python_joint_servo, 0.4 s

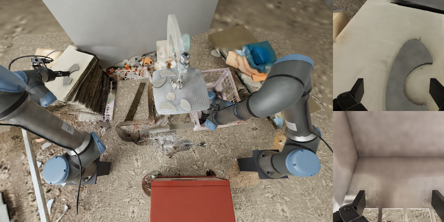R joints -38 -138 -118 -35 110 41, 284 -249 89, -48 -6 -87, 12 -99 0, 87. L joints -48 -110 -125 2 62 32, 608 754 396, 70 0 -71, -1 -100 0, 87. Camera 1 74 1143, 38 -2 -92, -3 -100 1
right.servo_j([-0.662, -2.406, -2.061, -0.615, 1.920, 0.714])
right.gripper.move(0.087)
left.servo_j([-0.831, -1.925, -2.186, 0.028, 1.076, 0.567])
left.gripper.move(0.087)

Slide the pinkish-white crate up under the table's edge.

right.servo_j([-0.616, -2.392, -2.123, -0.553, 1.932, 0.744])
left.gripper.move(0.088)
